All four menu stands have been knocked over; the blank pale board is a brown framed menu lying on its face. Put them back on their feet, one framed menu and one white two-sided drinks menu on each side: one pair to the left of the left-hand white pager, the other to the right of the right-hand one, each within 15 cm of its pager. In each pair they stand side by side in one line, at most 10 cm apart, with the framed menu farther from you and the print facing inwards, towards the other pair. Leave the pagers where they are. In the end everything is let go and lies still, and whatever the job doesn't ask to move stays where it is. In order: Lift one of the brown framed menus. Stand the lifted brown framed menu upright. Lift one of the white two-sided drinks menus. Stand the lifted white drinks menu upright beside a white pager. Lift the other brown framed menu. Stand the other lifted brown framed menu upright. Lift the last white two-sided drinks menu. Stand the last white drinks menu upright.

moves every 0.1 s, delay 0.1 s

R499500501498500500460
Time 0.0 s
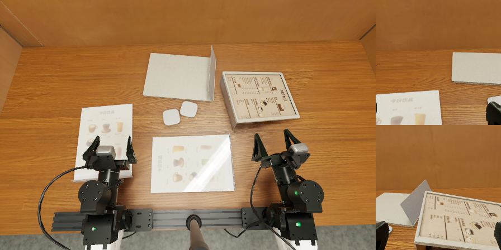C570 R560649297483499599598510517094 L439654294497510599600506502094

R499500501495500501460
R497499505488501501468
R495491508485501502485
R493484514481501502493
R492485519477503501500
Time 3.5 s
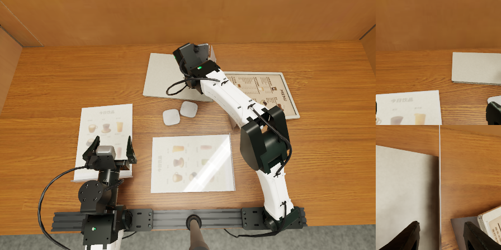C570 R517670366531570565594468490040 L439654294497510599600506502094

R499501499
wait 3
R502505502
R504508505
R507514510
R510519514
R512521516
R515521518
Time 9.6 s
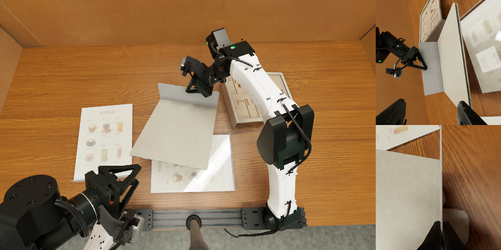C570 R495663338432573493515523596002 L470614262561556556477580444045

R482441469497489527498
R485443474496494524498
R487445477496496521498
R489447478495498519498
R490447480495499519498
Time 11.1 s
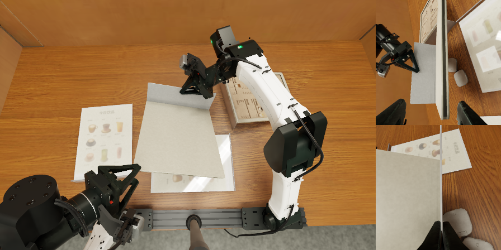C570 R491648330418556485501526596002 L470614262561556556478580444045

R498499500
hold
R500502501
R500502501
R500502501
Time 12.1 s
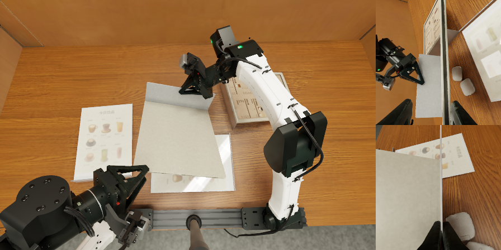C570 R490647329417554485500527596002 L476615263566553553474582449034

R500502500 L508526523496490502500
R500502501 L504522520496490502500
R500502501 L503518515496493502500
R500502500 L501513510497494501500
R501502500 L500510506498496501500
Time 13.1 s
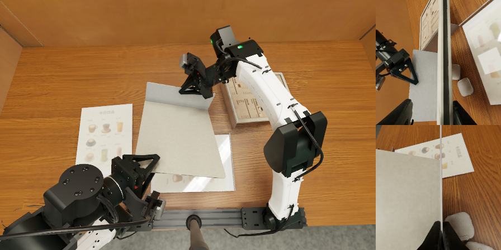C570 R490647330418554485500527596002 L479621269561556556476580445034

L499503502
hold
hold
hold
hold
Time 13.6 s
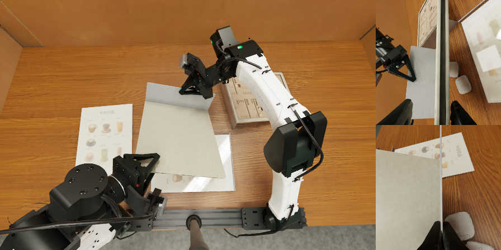C570 R490647329418555485500527596002 L479622270559557557478580444034

hold
L500500499500501500466
L500500499500501500466
L501498500501500499490
R498502499 L501498499500500499492
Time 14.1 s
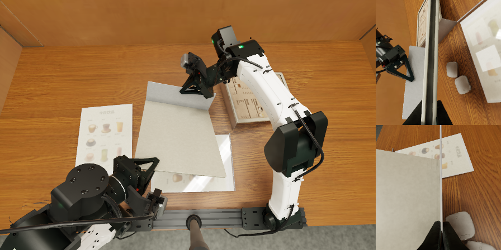C570 R491647330417554485501528596002 L479623270559557557477579444008

R498502500 L500498500500500499492
R499501500 L500498500500500499492
hold
L501498499
L501498499
L501498499
L501498499
L501498499
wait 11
R500501501501500499538
R500501501501500499538
R501501502501500499522 L500497500
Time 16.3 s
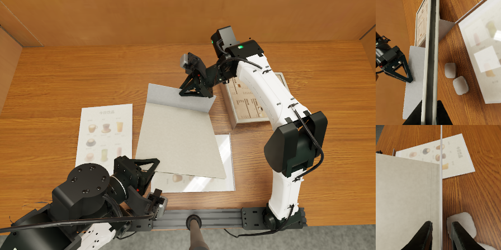C570 R490647329417553483499529596039 L479625268560560553476576440008

R504502504 L498492504506499500492
R505502505 L496492506506498501492
R505502504 L496492505506498501492
R508501505 L496494504505498501492
R510499505 L496494503505499501492
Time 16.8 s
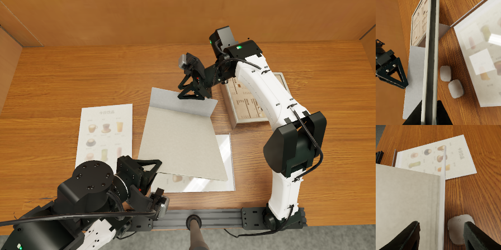C570 R490646329417553483499529596039 L480624269560560553477577440008

R520494508 L497495502504499501492
R527491510502500498500 L499497500
R537489511502504495500 L499497502500499500492
R541490511501507492500 L498496504498497499492
R540497506497515485500 L496492508496493497492
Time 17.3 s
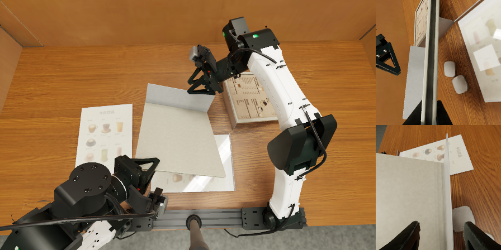C570 R501639330419556486505531595039 L479624270558559556477578442008

R536496502496523481500 L493488512494489496492
R532499492492530478500 L489483518491483493492
R532504484487534478500 L486481522488479490492
R532519477483537477500 L482479526485474488492
R530534473480537476500 L482478528484473486492
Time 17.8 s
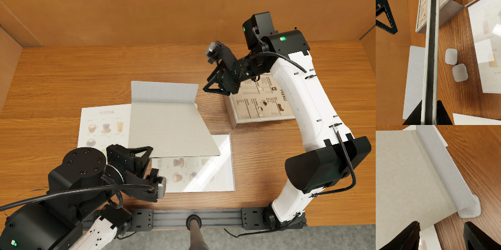C570 R513636327432573508542530586039 L473620279546563563494573432008

R529546463477536474500 L482479530484472483492
R529550457477534473500 L482479531485471481492
R530551452479534472500 L483481533485471480492
R531550450482534471500 L483484535484471479492
R532548447485535471500 L485489541484472477492
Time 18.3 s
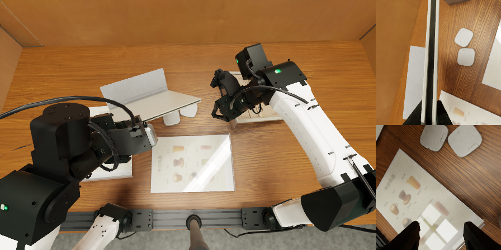C570 R522652308461592504579531553040 L463613295530568567534558426008

R533547446487536470500 L486491545484472476492
R534545449491535471500 L491495551485472474492
R535544454494534472500 L494497554486473473492
R533541465498528476500 L495499555487473471492
R530539475501523480500 L494498556488472470492
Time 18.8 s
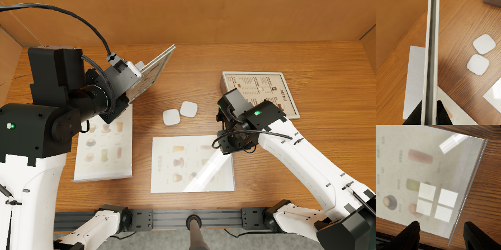C570 R531669286493600498598507517040 L457613318522574564571533438008

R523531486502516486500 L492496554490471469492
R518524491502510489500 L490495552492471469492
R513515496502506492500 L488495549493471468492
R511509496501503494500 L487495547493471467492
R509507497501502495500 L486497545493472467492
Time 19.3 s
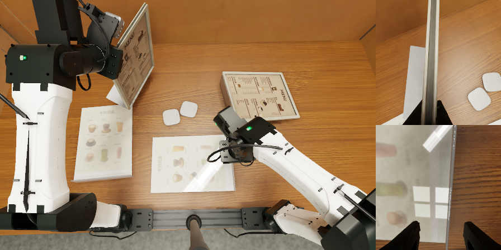C570 R534676283502600499600498504040 L449613343519574565595504468008

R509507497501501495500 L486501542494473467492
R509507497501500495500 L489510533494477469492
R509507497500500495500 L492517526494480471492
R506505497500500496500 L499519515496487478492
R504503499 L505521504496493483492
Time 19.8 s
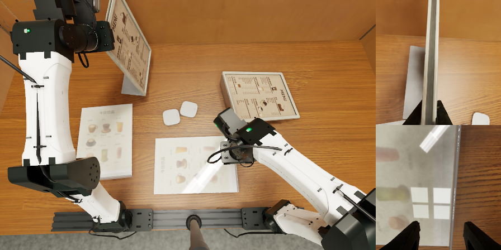C570 R536677282505600500600495503040 L441618359516570569598479498008

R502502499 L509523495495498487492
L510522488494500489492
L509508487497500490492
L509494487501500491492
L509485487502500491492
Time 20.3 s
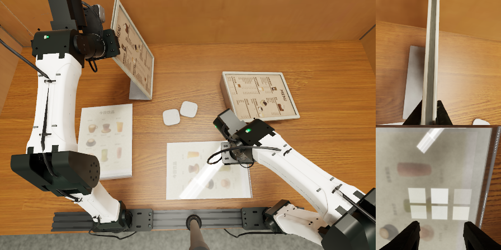C570 R537677282506600500600494503040 L441631361517574565597475502008

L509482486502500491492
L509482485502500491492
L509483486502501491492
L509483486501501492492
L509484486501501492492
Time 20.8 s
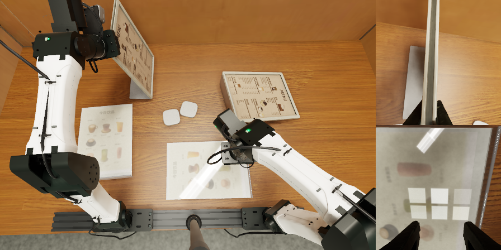C570 R537677282506600500600494503040 L442629360518572567596474502008

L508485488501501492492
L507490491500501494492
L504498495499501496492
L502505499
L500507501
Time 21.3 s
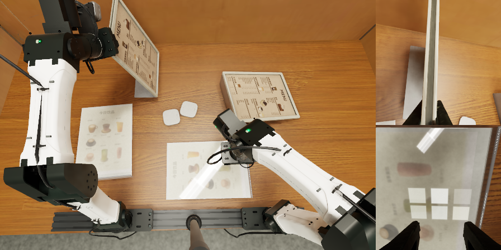C570 R537677282506600500600494503040 L444624357523570568595468501008

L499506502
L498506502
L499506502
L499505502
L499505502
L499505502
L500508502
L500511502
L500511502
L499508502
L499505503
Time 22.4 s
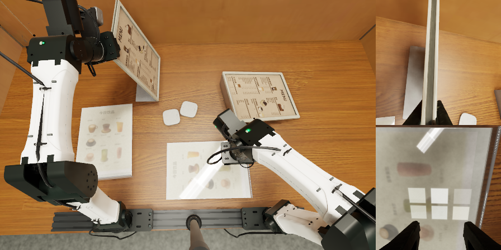C570 R537677282506600500600494503040 L444629357523572565594467502008

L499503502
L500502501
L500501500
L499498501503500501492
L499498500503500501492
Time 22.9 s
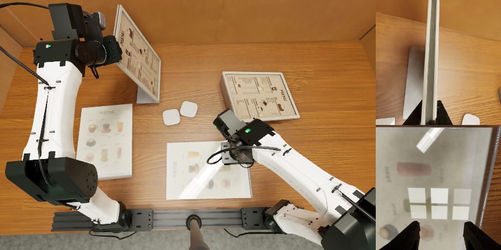C570 R537677282506600500600494503040 L444633358523572565594467502008

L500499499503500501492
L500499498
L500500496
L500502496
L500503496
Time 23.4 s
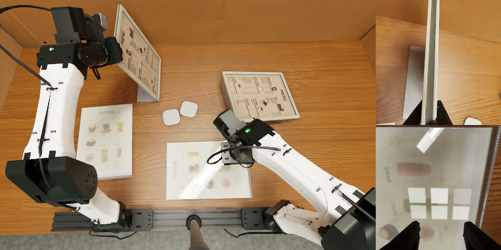C570 R537677282506600500600494503040 L444634359523571567595467501008

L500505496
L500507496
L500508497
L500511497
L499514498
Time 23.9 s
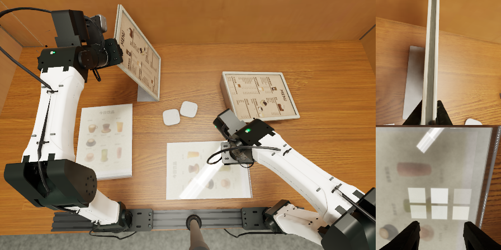C570 R537677282506600500600494503040 L444634358523569568595468501008

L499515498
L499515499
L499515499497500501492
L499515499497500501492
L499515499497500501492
